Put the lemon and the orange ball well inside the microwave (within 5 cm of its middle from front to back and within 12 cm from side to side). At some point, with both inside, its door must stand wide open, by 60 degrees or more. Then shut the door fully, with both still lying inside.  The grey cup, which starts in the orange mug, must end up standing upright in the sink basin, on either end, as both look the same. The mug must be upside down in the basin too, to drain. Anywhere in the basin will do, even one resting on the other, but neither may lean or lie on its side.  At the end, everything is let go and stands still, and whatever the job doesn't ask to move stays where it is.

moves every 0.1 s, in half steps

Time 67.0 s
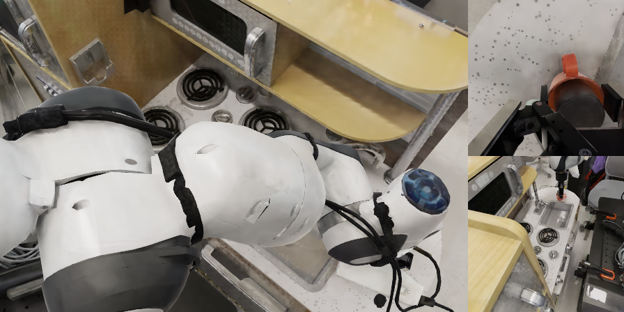C560 R559724319499600500408499539057e466590292

R506514501
R506514501
R506514501
R506496497
R505480491
R501480480502510498490
R499482470502520498490
R497482466502528500490
R493482471500526500490
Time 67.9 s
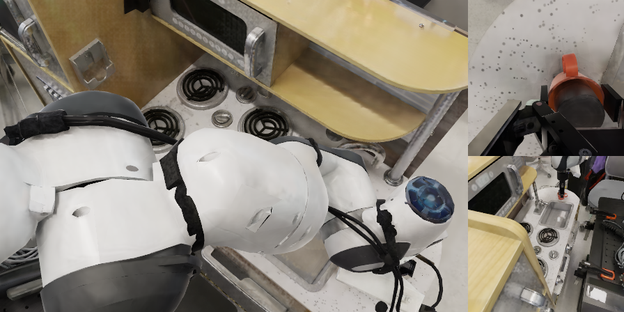C560 R560724316499600501411499545057e466590291

R491482479500566500490
R488482488498604500490
R489482492498636500490
R487484494496650501490
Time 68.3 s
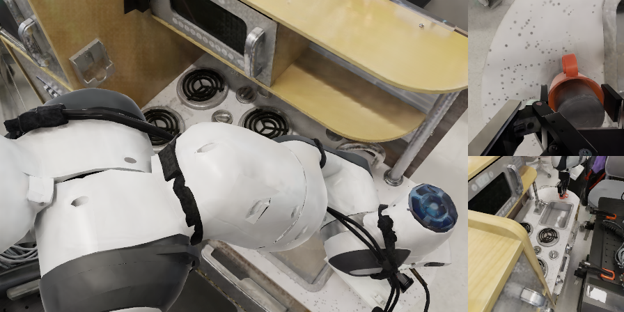C560 R560724314499600502442497581057e466590293

R487484496496656501490
R489484496496658501490
R491482493496658501490
R493482495496660503490
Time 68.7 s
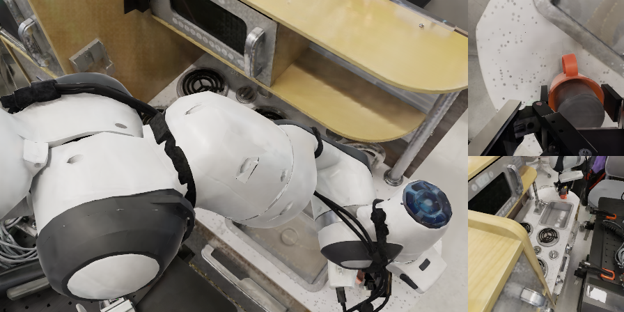C560 R559724314499600502515498599057e464590299

R493488497496614501490
R496494499495570497490
R498494500497534496490
R498500500499520496490
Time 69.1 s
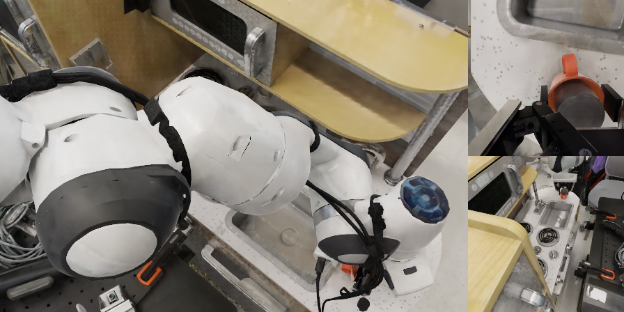C560 R559724314500600500549500587057e463590303

R498506500500512498490
R498510500500510498490
R498510500500508498490
R498510500500508498490
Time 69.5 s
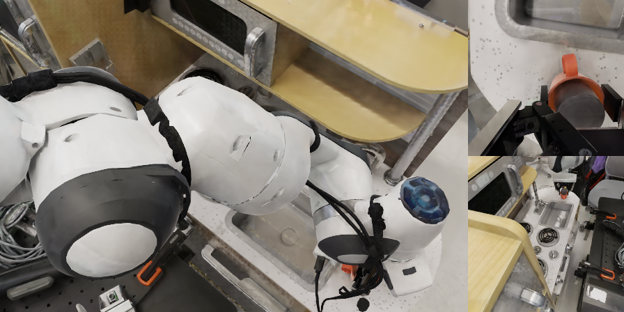C560 R559724314500600501550500586057e463590303

R498510500500508498490
R498510500500506498490
R498510500500506498490
R498510500500506498490
R498510500500506498490
R498510500498506498490
R498508500497506496490
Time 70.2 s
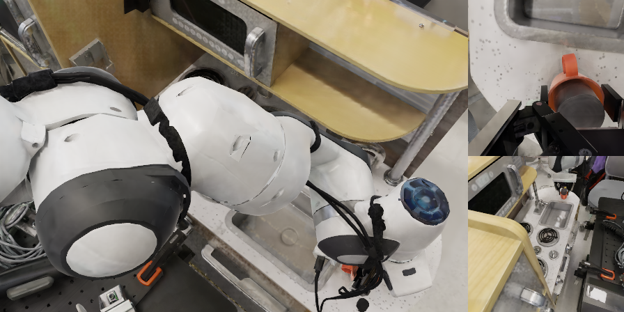C560 R559724314500600501551499586057e463590303

R498508500
R498510500
R498510500
R498510500
R498510500
